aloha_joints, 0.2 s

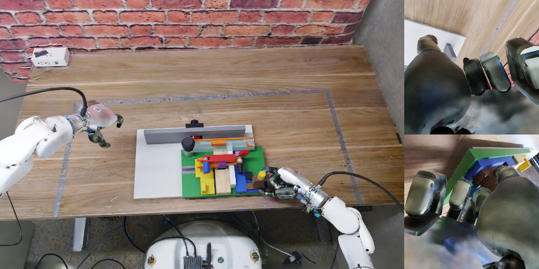R joints -80 -27 12 -90 -5 39 33, 381 -190 60, -1 97 -26, -100 -1 0, 19, tips 43 -146 237, 43 -175 238, 32 -140 150, 53 -143 142, 67 -149 120. L joints 41 87 21 -116 16 -11 -31, 520 286 201, 1 -3 -100, 93 -35 2, 63, tips -13 131 242, -13 206 239, 4 149 142, 22 154 132, 41 162 118. Camera 0 22 1123, 48 -2 -88, -5 -100 0
[0.721, 1.514, 0.367, -2.016, 0.283, -0.184, -0.533, 0.65, -0.013, 0.131, 0.242, -0.013, 0.206, 0.239, 0.004, 0.149, 0.142, 0.022, 0.154, 0.132, 0.041, 0.162, 0.118, -1.389, -0.465, 0.207, -1.569, -0.087, 0.683, 0.582, 0.20, 0.043, -0.146, 0.237, 0.043, -0.175, 0.238, 0.032, -0.140, 0.150, 0.053, -0.143, 0.142, 0.067, -0.149, 0.120]

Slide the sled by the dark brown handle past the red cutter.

[0.721, 1.514, 0.367, -2.016, 0.283, -0.184, -0.533, 0.69, -0.013, 0.131, 0.242, -0.012, 0.205, 0.239, 0.004, 0.149, 0.142, 0.022, 0.153, 0.132, 0.041, 0.162, 0.118, -1.378, -0.457, 0.196, -1.574, -0.099, 0.671, 0.576, 0.00, 0.043, -0.146, 0.237, 0.043, -0.175, 0.238, 0.032, -0.140, 0.150, 0.053, -0.143, 0.142, 0.067, -0.149, 0.120]
